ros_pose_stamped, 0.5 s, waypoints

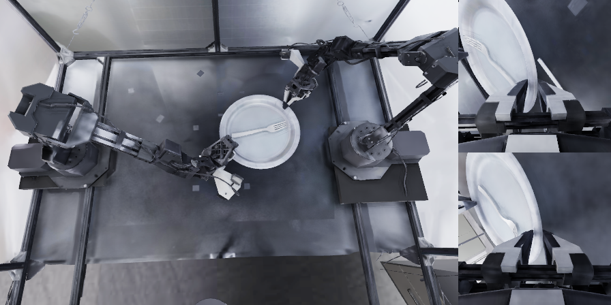R 153 -228 69, -41 49 -77, 49 -60 -64, 13. L -8 -36 62, 43 -51 -75, -49 57 -66, 13. Camera -272 -24 870, 31 -1 -95, -3 -100 0
right_pose: {position: {x: 0.1533, y: -0.2278, z: 0.0694}, orientation: {x: -0.885, y: -0.319, z: 0.119, w: 0.317}}
right_gripper: {position: 0.0128}
left_pose: {position: {x: -0.0085, y: -0.0363, z: 0.0621}, orientation: {x: -0.323, y: 0.877, z: -0.335, w: 0.119}}
left_gripper: {position: 0.0129}

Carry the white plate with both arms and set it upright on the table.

right_pose: {position: {x: 0.0200, y: -0.0981, z: 0.0659}, orientation: {x: -0.884, y: -0.321, z: 0.120, w: 0.318}}
right_gripper: {position: 0.0000}
left_pose: {position: {x: -0.1409, y: 0.0955, z: 0.0629}, orientation: {x: -0.322, y: 0.876, z: -0.339, w: 0.118}}
left_gripper: {position: 0.0000}
